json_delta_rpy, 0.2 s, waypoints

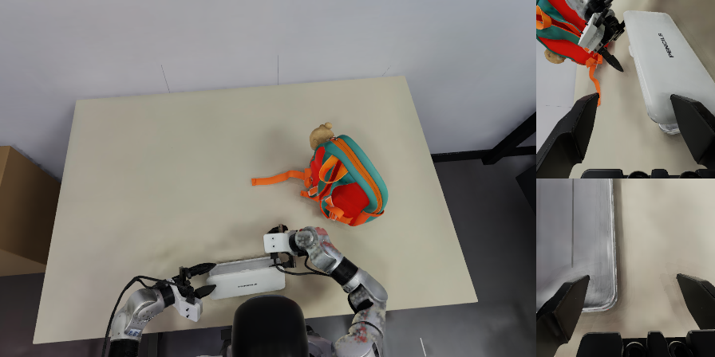R 287 -8 25, 4 64 -77, 100 4 9, 81. L 208 147 117, 37 -83 -42, -61 13 -79, 63. Camera 56 14 1012, 42 -3 -91, -7 -100 0

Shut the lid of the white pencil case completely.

{"right": {"position": {"x": 8.6, "y": -14.3, "z": 27.4}, "rotation": {"roll": 1.2, "pitch": -0.3, "yaw": 0.3}}, "left": {"position": {"x": 3.4, "y": -2.8, "z": 3.3}, "rotation": {"roll": 5.8, "pitch": -6.4, "yaw": -2.3}, "grip": 0.81}}
